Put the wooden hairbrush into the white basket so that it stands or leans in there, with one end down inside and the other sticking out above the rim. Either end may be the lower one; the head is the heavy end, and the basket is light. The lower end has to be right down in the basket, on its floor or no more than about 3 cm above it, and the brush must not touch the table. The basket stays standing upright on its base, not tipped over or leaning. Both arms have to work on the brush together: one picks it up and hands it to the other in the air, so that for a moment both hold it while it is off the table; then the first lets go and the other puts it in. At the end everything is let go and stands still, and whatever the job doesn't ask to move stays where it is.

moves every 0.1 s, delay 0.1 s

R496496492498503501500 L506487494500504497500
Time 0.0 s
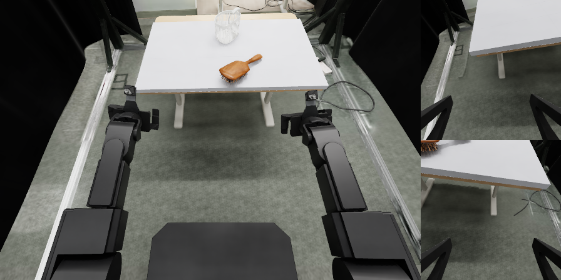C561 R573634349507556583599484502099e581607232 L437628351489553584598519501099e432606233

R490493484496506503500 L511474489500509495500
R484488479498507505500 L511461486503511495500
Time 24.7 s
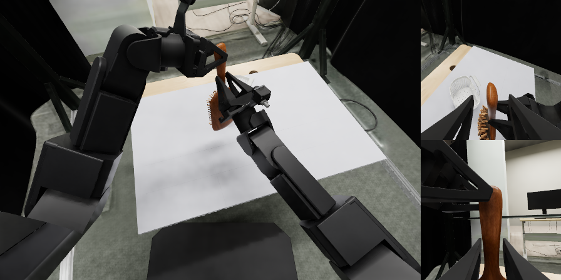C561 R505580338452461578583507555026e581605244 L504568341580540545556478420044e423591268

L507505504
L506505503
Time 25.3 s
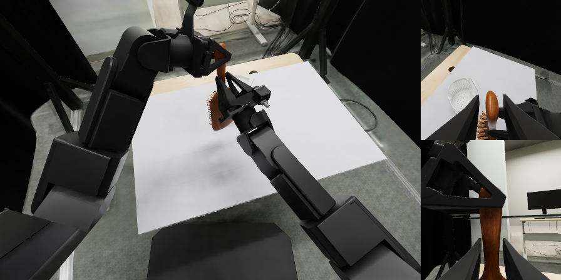C561 R505580338452461579583507555026e581605244 L507569342580539545555478420021e426591269

L500501500500499501488
L500500500500499500488
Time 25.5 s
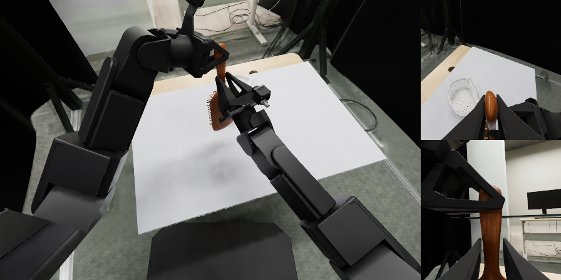C561 R505580339452461579584507555026e581605244 L507569342580539545555478420013e426591269

L500500500500500500488
hold
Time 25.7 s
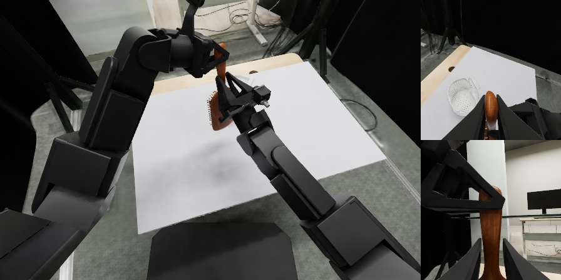C561 R505580339452461579584507554026e581605244 L507569342580540545555478420013e426591269

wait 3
R500500500500500500525
R500500500500500500525
R500500500499500500523
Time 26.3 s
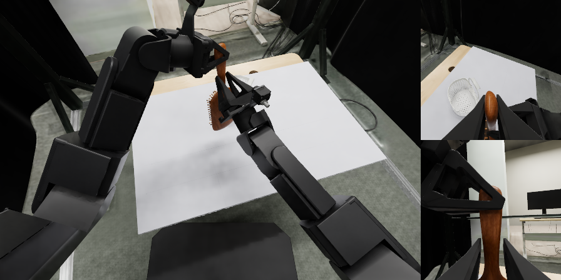C561 R505580339452461579584507555036e581605244 L507569342580540545555478420013e426591269

R500500500499500500505
hold
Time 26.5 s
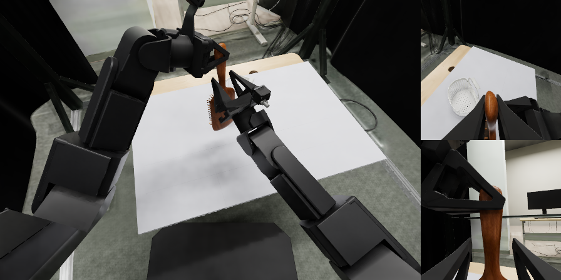C561 R505580339452461579583507555049e581605244 L507569342580540545555478420013e426591269

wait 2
R507506488
R515511476
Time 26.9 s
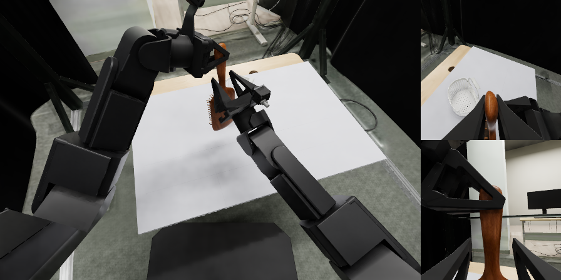C561 R505580338452461578583507555050e581605244 L507569342580540545555478420013e426591269

R514513476
R523517480497499497500 L498491502500499500490
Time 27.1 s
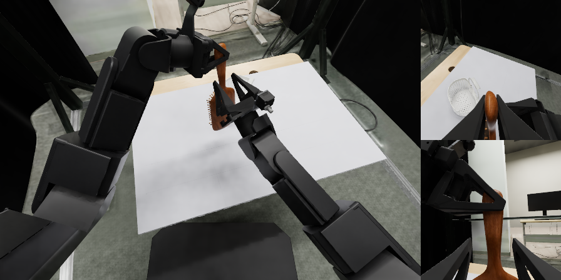C561 R507581334452460578583507555050e583605241 L507569342580540545555478420013e426591269

R530510483497498497500 L496483505500498500490
R541510482497498496500 L497473506502497500490
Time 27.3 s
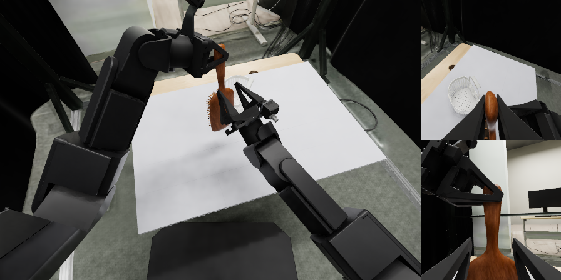C561 R510583331450462578582507556050e587604237 L507569343579542545557478421013e426591270

R529509487498499497500 L498476504503498499490
R528506492497498496500 L503473505505497499490
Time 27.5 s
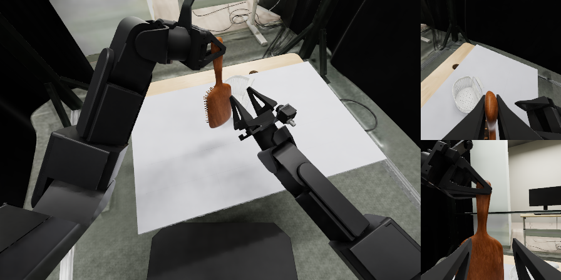C561 R517585329448465578582505557050e594602234 L505566345578543547559478422013e426590272

R532503494496497496500 L505472510504495499490
R543504493496497493500 L507464512505494499490
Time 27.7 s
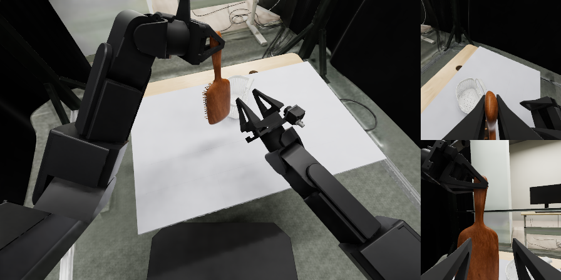C561 R521585328446466577580506559050e599600233 L505564347576543550562478424013e427589274

R533506495497498495500 L506471507505496499490
R529504494497498496500 L511481506505496499490
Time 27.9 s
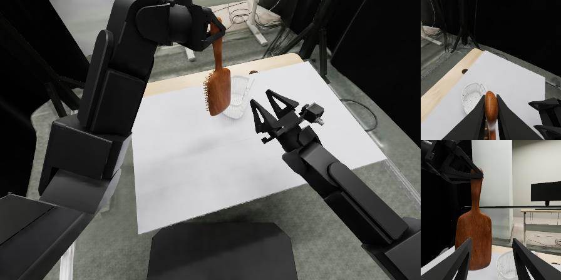C561 R529586328443471576579503561050e606596232 L505559350573542554566480427013e429587277

R532505494495497496500 L512491511504492500490
R542506494495497493500 L518490513504492499490
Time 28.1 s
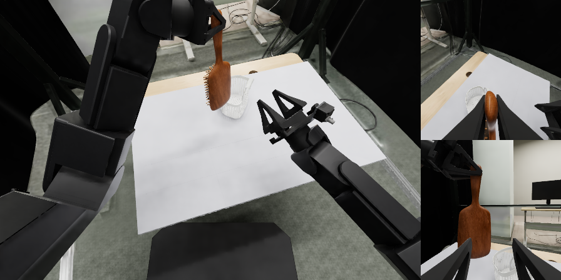C561 R533586327440473575578504563050e611592231 L505557352569541559570483431013e431587279

R533505497497498494500 L514492509503496499490
R529505496497498495500 L513495510502495499490
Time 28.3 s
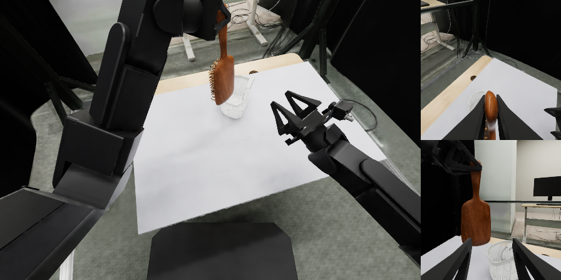C561 R540586327438477575576502564050e617587230 L508556355566539564574485434013e435587280

R533507494495497496500 L511498516502491501490
R544510495494498493500 L518497516502492500490
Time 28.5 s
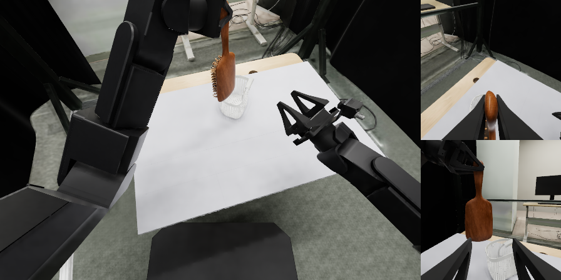C561 R544586325435479573574503567050e622583229 L509556358561539569578486438013e437587281

R536510499496499493500 L515495510502496499490
R534512499495499494500 L513497511501495500490
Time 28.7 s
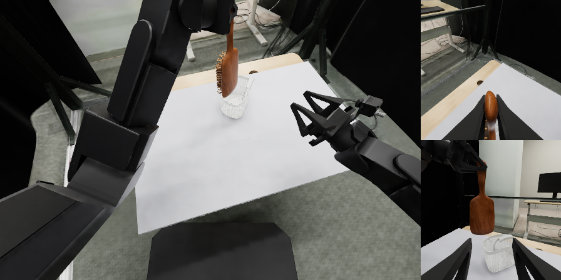C561 R551585325432483571572501569050e627578229 L512555360558538572581488442013e441587283

R535512498494499495500e516478493 L510498515502492501490
R540512499495500493500e518475492 L515496513502494499490
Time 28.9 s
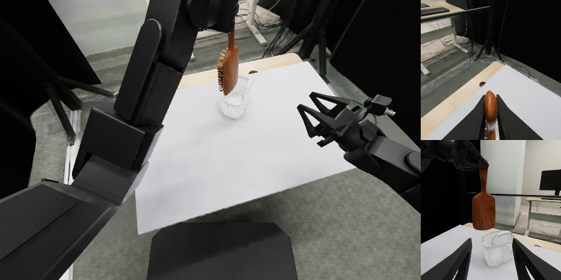C561 R555586324430486570570501571050e630574228 L512556363553538576584489447013e443586284

R535512500495500495500 L513497510502495500490
R524511499496500496500 L510498507501496500490
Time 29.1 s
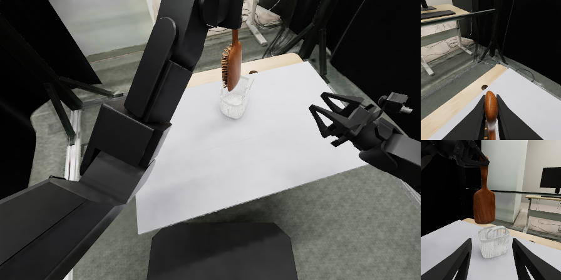C561 R561587324428489569569500572050e633570227 L514555366550536579586490451013e446586285

R517509500497502497500 L509497508501496500490
R510508500498502499500 L510495509502496500490e506491510
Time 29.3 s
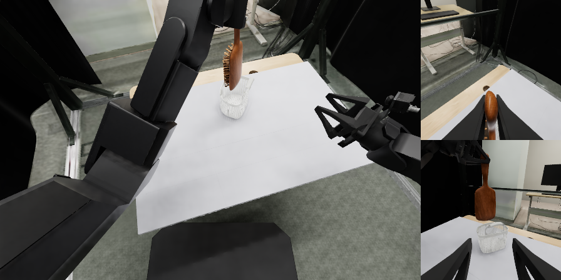C561 R564587324428491569569499572050e635567227 L515556367547537581588490454013e448585286

R507508499 L511496508502496500490e505490511
R507508499 L509496507502497501490
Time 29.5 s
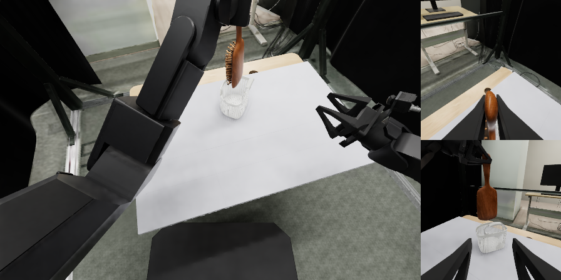C561 R564587324428491569569499572050e635567227 L517555369544535583590490457013e450584287

R507508499 L505498507501496500490
R507508499 L507497507501497500490
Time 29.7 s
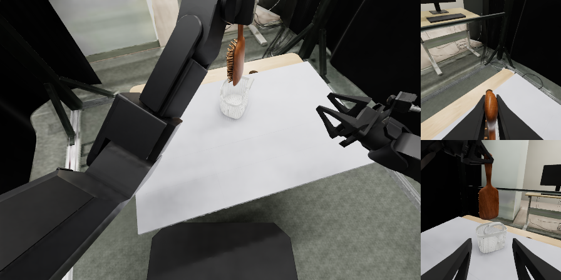C561 R564587324428492569569499572050e635567227 L517556371541535584591492459013e450583288

R506506499 L510496505501498500490
R504502500 L508495505501497500490
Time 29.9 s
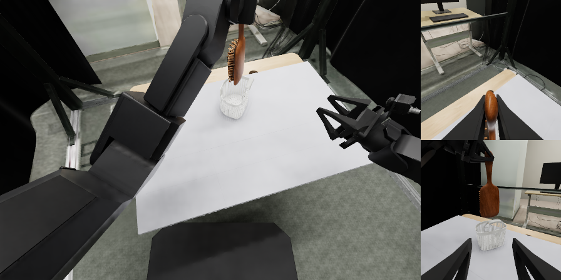C561 R565589324429493570570500572050e635567227 L518556372539535585592492461013e452583289

R502500500 L506496503e500492507
L506496500e497493506
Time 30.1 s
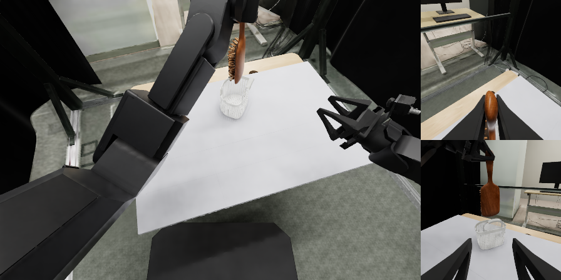C561 R566589324429493570570500571050e635567227 L519556373537535586593492463013e453582289

L502495500
L495497502
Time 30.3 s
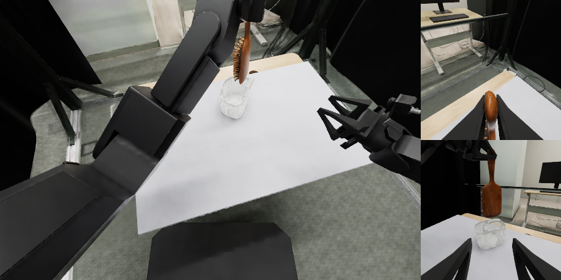C561 R566589324429493570570500571050e635567227 L522555372539535585592491462013e453581291

L495498502
L496497502
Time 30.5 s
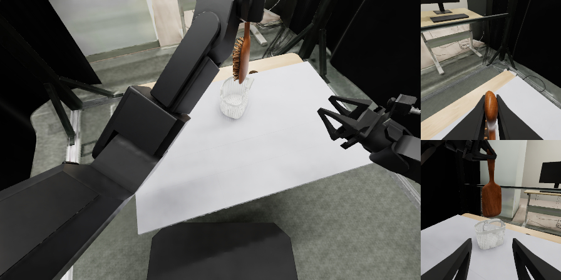C561 R566589324429493570570500571050e635567227 L521555372538535585592491462013e453581291

L497497501
L498497501
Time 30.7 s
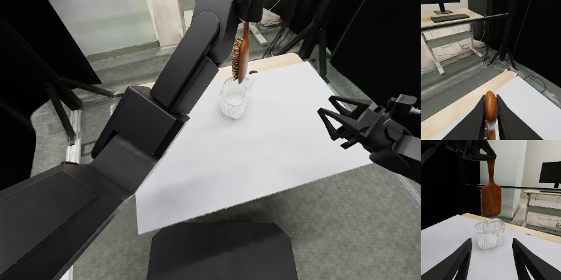C561 R566589324429493570570500571050e635567227 L521555373538535586592492462013e453581291

L499498500
hold
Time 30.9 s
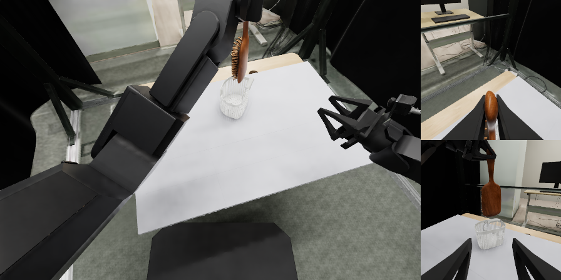C561 R566589324429493570570500571050e635567227 L520555373538535586592492463013e452581291

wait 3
L499511498501501500490
L498522495501502499490
L497540494
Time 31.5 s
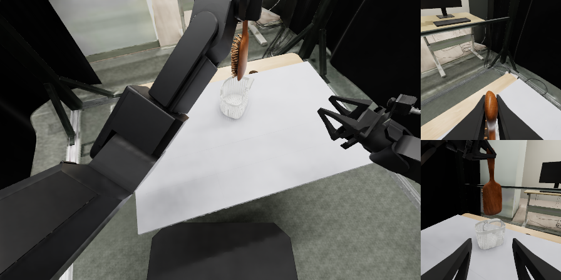C561 R566589324429493570570500571050e635567227 L520555373538532587592493462013e452582290

L500547494
L502533496
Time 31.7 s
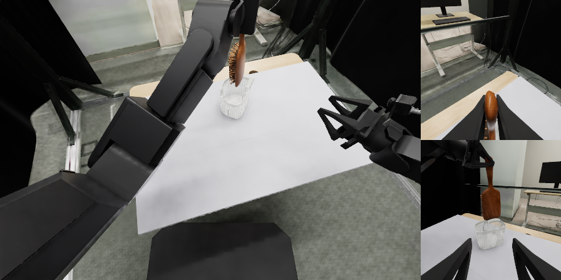C561 R566589324429493570570500571050e635567227 L519562372538531587592492462013e450585287

L502533498e494506492
L502532499e493506492
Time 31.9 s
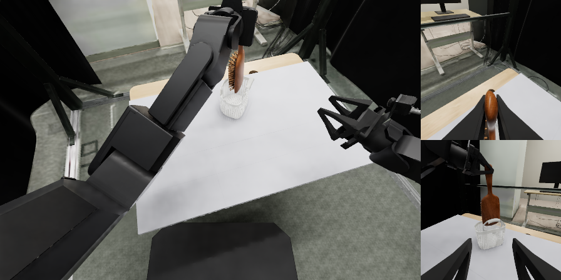C561 R566589324429493570570500571050e635567227 L519567372539531587592492462013e449587284

L500537499497500502490
L501530497497500501490
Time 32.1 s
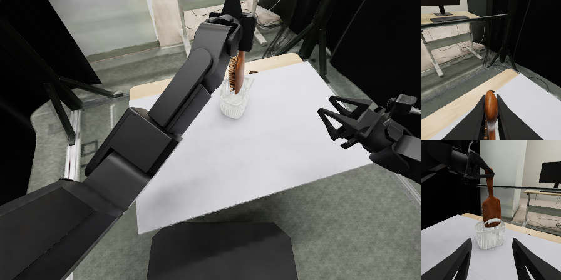C561 R566589324429493570570500571050e635567227 L519572373539531587592492462013e448588283

L502524497
L502520497
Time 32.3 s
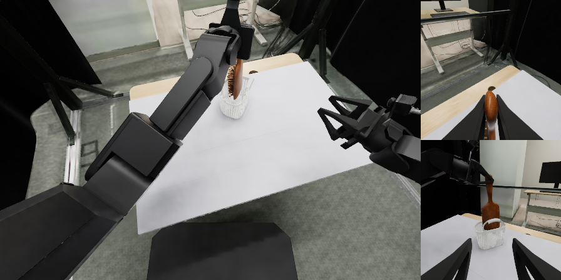C561 R566589324429493570570500571050e635567227 L519575372538531587592492462013e448589282

L501522498497501501490
L502522497497501501490
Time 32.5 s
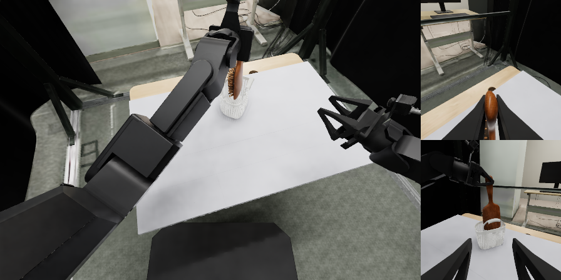C561 R566589324429493570570500571050e635567227 L519577372539531587592492462013e448589281

L502519498
L502517497
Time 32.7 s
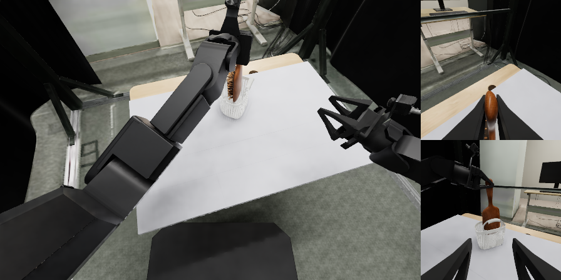C561 R566589324429493570570500571050e635567227 L519579373539531587592492462013e448590281

L502517497
L502518496e496500498
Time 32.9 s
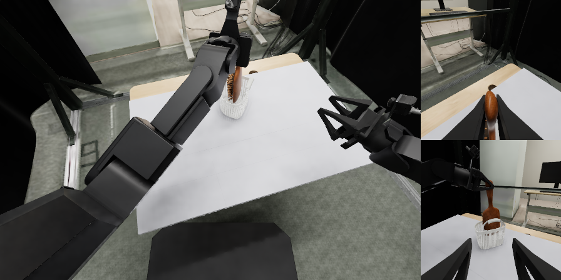C561 R566589324429493570570500571050e635567227 L519581373539531587592493462013e448590280

L502517497e496500499
L500513498
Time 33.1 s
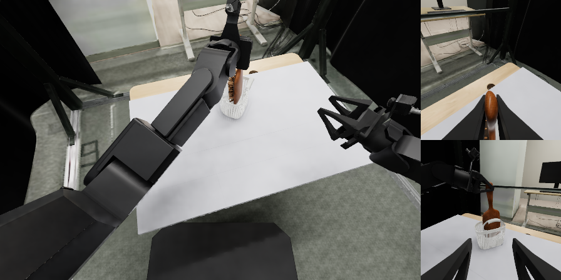C561 R566589324429493570570500571050e635567227 L519583372540531586592492461013e447590280

L501507499
L501505498
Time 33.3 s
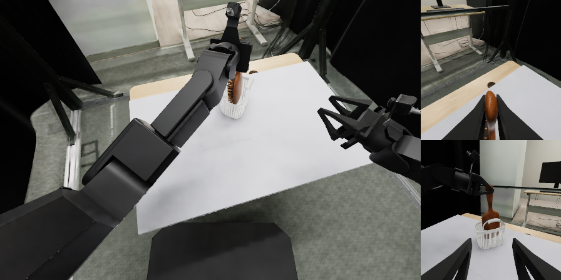C561 R566589324429493570570500571050e635567227 L519584372539532586592493461013e447590280

L501505498
L501505498
L501505498
L501504499
L500504499
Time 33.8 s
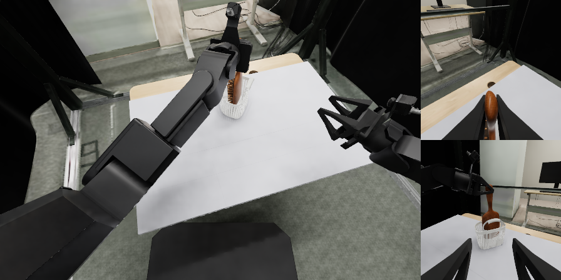C561 R566589324429493570570500571050e635567227 L519584372539532586592493461013e447590280

L501502499
hold
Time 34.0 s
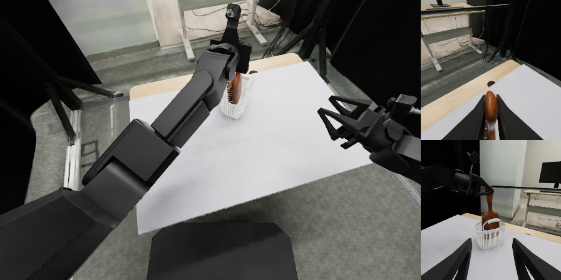C561 R566589324429493570570500571050e635567227 L519585372539533586592492461013e447590280

hold
hold
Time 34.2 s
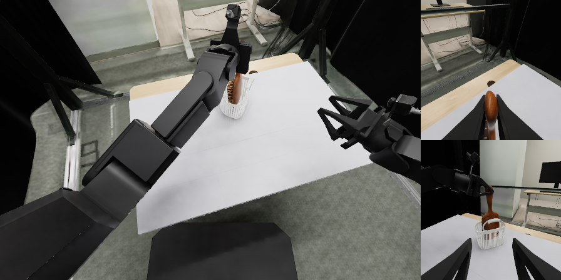C561 R566589324429493570570500571050e635567227 L519585372539533586592492461013e447590280

L500500500500500500540
L500500500500500500540
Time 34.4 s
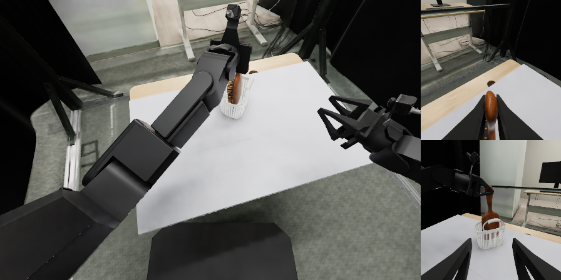C561 R566589324429493570570500571050e635567227 L519585372539533586592492461016e447590280

L500500500500500500540
L501500500500500500540
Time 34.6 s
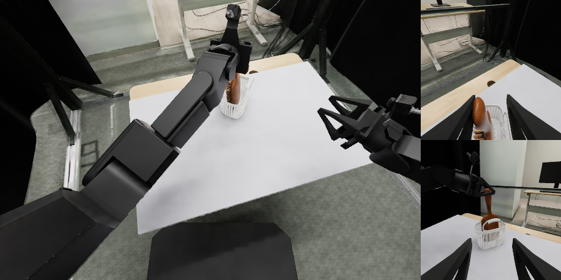C561 R566589324429493570570500571050e635567227 L519585372539533586592492461046e447590280

L500500500500500500540
L500500500500500500533
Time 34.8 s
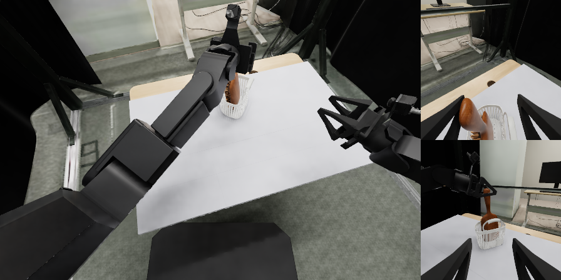C561 R566589324429493570570500571050e635567227 L519585372539533586592492461075e447590280

L500500500500500500516
L500500500500500500505
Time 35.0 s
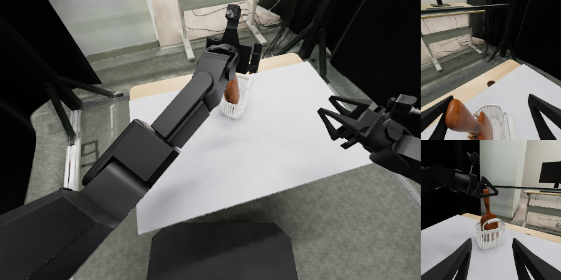C561 R566589324429493570570500571050e635567227 L519585372539533586592492461096e447590280

L500500500
hold
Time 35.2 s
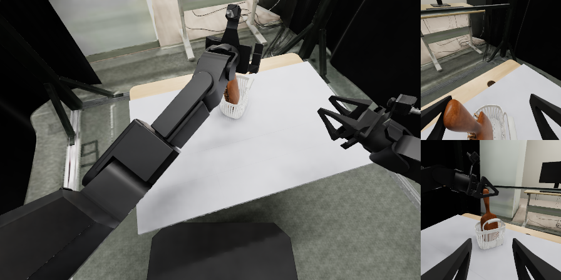C561 R566589324429493570570500571050e635567227 L519585372539533586592492461098e446590280

hold
L494495487
L488490474
L490487476
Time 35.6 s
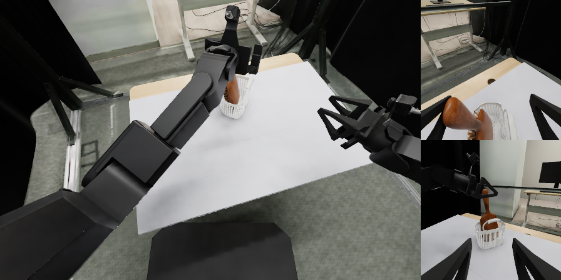C561 R566589324429493570570500571050e635567227 L518586370538535585592492462098e446591279

L492479477503501499500
L490474474
